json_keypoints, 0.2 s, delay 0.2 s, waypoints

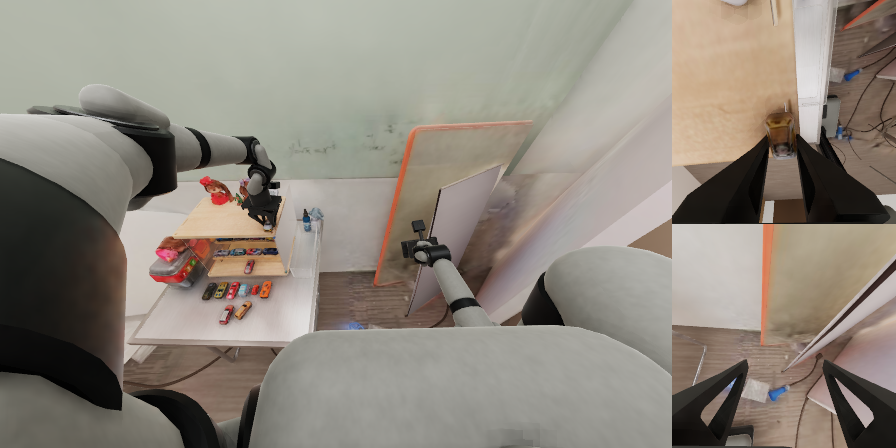R 580 -292 64, 72 -15 -68, 0 -98 22, 89. L 521 273 267, 0 1 -100, -13 -99 -1, 31. Base. Camera 67 61 693, 72 -1 -69, -2 -100 0
{"right": {"points": [493.4, -273.8, 145.4, 580.0, -238.8, 52.3, 579.6, -345.5, 75.9]}, "left": {"points": [520.5, 272.2, 386.6, 517.6, 247.9, 266.4, 524.3, 298.6, 266.8]}, "base": [0.0, 0.0, 0.000]}

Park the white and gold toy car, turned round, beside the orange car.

{"right": {"points": [493.8, -273.8, 145.6, 580.3, -238.5, 52.6, 580.1, -345.3, 76.1]}, "left": {"points": [521.9, 270.1, 429.2, 518.9, 249.3, 308.9, 524.9, 294.4, 309.5]}, "base": [0.2, 0.2, 0.000]}
